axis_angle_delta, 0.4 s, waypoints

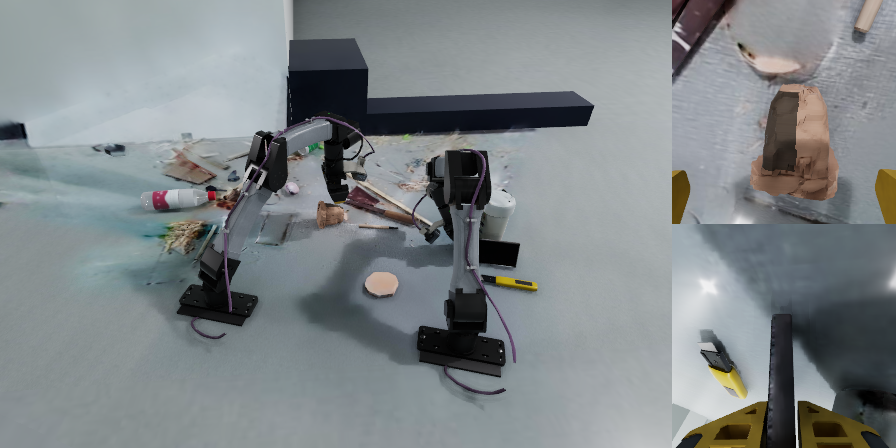R 334 -314 50, -28 -52 -80, 94 0 -34, 10. L 428 98 117, 12 0 -99, -90 -43 -11, 89. Camera -698 -183 850, 78 19 -60, 24 -97 -1

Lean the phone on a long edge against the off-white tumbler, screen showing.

right position: 1.6 -0.1 -1.0; rotation: 0.44 -0.89 -0.14 2.8; gripper: 0.0
left gripper: 8.8
